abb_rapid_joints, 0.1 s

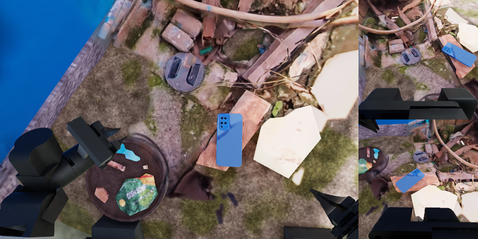R joints 6 60 47 -38 -29 -30, 250 -219 262, 50 53 -68, 72 -70 -1, 0. L joints 1 90 62 -27 33 39, 371 239 230, 48 -55 -69, -76 -65 -1, 24. Camera 420 37 760, -1 9 -100, 0 -100 -9
T_ROB_R: MoveAbsJ [5.6,59.7,46.6,-37.8,-28.6,-30.0], vmax, fine, tool0;
T_ROB_R: g_MoveTo 0.0;
T_ROB_L: MoveAbsJ [0.6,90.4,62.3,-27.1,33.2,39.5], vmax, fine, tool0;
T_ROB_L: g_MoveTo 24.2;

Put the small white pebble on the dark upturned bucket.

T_ROB_L: MoveAbsJ [-1.0,90.9,66.5,-25.1,27.7,27.8], vmax, fine, tool0;
T_ROB_L: g_MoveTo 24.1;
